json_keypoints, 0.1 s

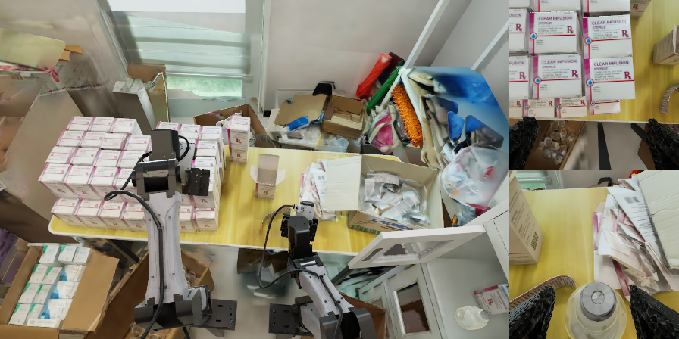R 307 -132 86, 87 -10 -48, -11 -99 0, 64. L 277 203 301, 47 2 -88, 1 -100 -2, 92. Camera -107 10 970, 55 2 -84, 7 -100 2
{"right": {"points": [202.6, -119.9, 143.9, 311.5, -90.2, 85.5, 302.3, -173.3, 85.9]}, "left": {"points": [219.9, 201.0, 406.5, 277.4, 147.5, 299.9, 275.9, 259.4, 301.7]}}

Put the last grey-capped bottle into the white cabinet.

{"right": {"points": [202.6, -119.9, 143.9, 309.3, -110.0, 85.6, 304.5, -153.6, 85.8]}, "left": {"points": [219.9, 201.0, 406.7, 277.2, 147.5, 300.0, 275.7, 259.2, 301.8]}}
